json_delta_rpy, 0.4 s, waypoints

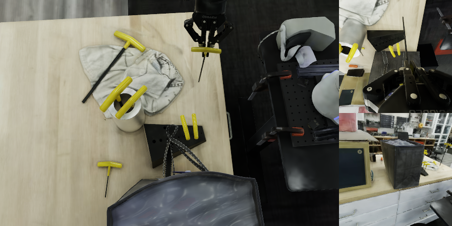R 457 -91 281, 11 59 -80, -98 17 -1, 6. Camera 600 324 1131, -3 -28 -96, -99 11 0

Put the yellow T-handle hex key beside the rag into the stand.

{"arm": {"position": {"x": 133.4, "y": 134.7, "z": -14.7}, "rotation": {"roll": 0.3, "pitch": 0.8, "yaw": -1.7}, "grip": 0.00}}
